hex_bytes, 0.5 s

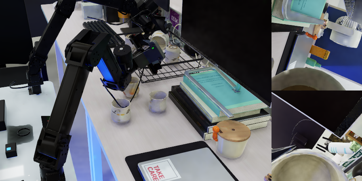R 81 480 1194, 68 -28 68, 53 83 -20, 87. L 97 477 1237, 50 31 -81, 39 -92 -11, 72. Camera 674, 0 50 87, 100 0 0

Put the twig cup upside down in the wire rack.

98993A50B6724F858600691B7336A4A0C914B867A0
